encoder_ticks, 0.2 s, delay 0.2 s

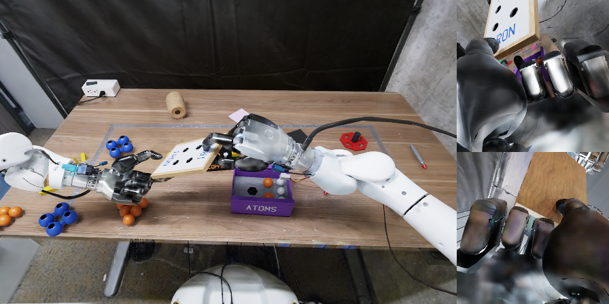R joints -47 -40 -29 -102 -68 51 -41, 371 72 263, 13 90 -41, -23 -37 -90, 7, tips -16 -152 236, -17 -169 237, -3 -138 146, 20 -138 142, 36 -148 131. L joints 30 71 49 -84 -94 59 -45, 409 187 184, 11 -88 47, -24 -48 -84, 30, tips -29 148 229, -31 186 230, -6 148 137, 11 154 131, 27 162 117. Camera 30 23 631, 68 1 -73, 1 -100 -1
1519,1590,1714,883,1275,2628,1582,7,-16,-152,236,-17,-169,237,-3,-138,146,20,-138,142,36,-148,131,2385,2856,2609,1095,984,2722,1535,30,-29,148,229,-31,186,230,-6,148,137,11,154,131,27,162,117

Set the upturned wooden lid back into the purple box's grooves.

1519,1591,1714,883,1275,2628,1582,0,-16,-151,236,-17,-169,237,-3,-138,146,20,-138,142,36,-148,131,2387,2855,2599,1069,945,2728,1580,31,-29,148,229,-31,186,230,-6,148,137,11,154,130,27,162,117
